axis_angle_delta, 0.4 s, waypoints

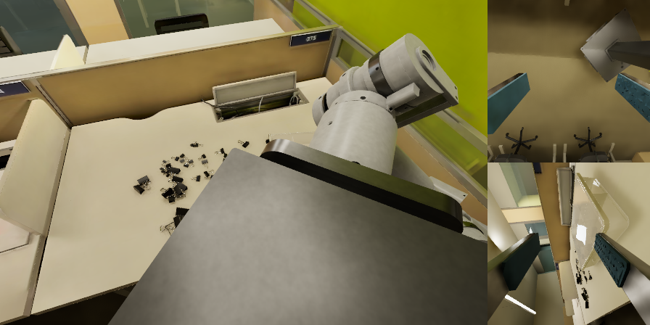R -185 -633 151, 89 -43 -16, -11 13 -98, 60. L 413 412 401, -4 -4 -100, -67 -74 6, 94. Base. Head -63 52. Camera 28 -58 788, 29 -53 -80, -89 -46 -2

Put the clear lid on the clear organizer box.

done
